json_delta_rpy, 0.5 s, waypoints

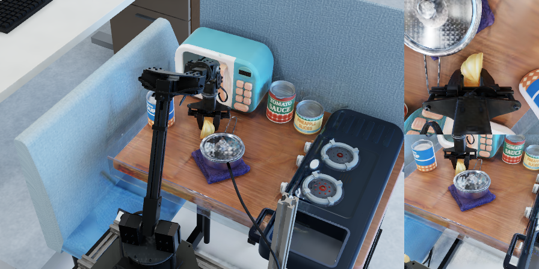R 381 99 28, 0 -1 -100, -41 91 -1, 27. Camera -477 -384 900, 64 37 -68, 51 -86 1

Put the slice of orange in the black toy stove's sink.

{"arm": {"position": {"x": -13.9, "y": -26.9, "z": 65.9}, "rotation": {"roll": -0.3, "pitch": 2.1, "yaw": 0.6}, "grip": 0.09}}
